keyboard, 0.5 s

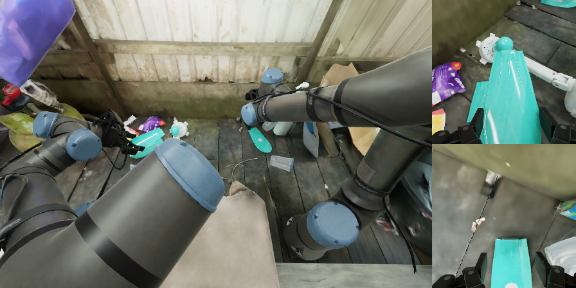R 212 711 637, -3 100 7, 92 0 40, 66. L -315 616 454, 47 79 40, 63 2 -78, 75. Camera 765, 1 81 59, 100 -1 0

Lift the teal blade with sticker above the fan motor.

R> a6 f21 w13 i2 x1 L> a18 f21 w22 x15
